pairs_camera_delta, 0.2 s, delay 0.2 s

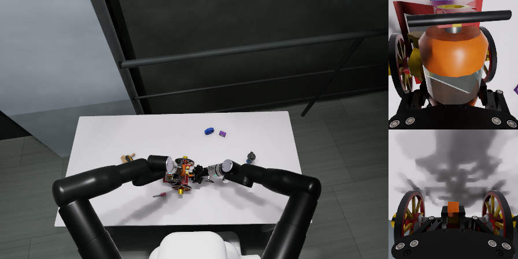R -15 232 1259, -71 26 66, -10 88 -46, 14. L -61 195 1193, 27 25 93, 11 -97 23, 61. Camera 1277, 0 -46 -89

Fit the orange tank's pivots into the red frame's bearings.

R: rotation rx=+0.0 ry=+0.0 rz=+0.0 grip=-14 | L: position x=-6 y=-2 z=-1 rotation rx=+0.0 ry=-0.5 rz=-0.2 grip=-17
